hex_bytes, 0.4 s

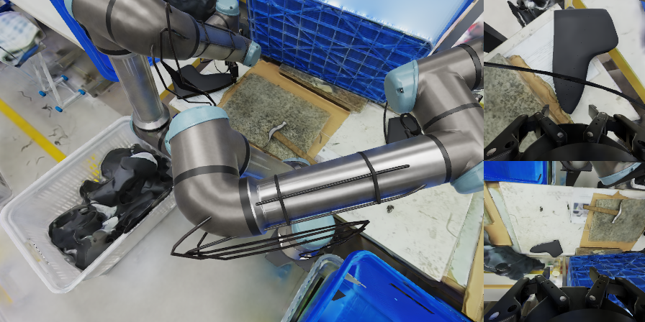R 457 539 415, 25 88 39, -83 -1 55, 88. L -49 895 826, 0 100 0, -31 0 95, 88. Camera 954, 0 91 41, 100 0 0

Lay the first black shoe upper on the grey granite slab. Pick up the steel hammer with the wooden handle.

8098278457E981B7C20007FD7FC7FC800800800000
